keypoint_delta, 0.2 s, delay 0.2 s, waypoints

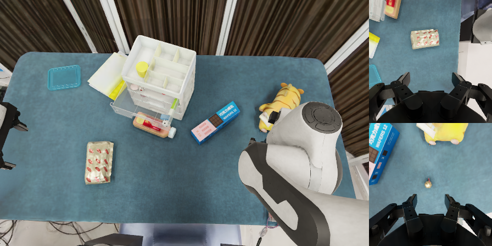R 248 704 162, 1 100 1, 93 0 -36, 58. L -409 531 147, 0 100 -1, -6 -1 -100, 85. Camera 846, 0 93 36, 100 0 0

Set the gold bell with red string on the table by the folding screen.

R503488497493500496502500494 L501500499
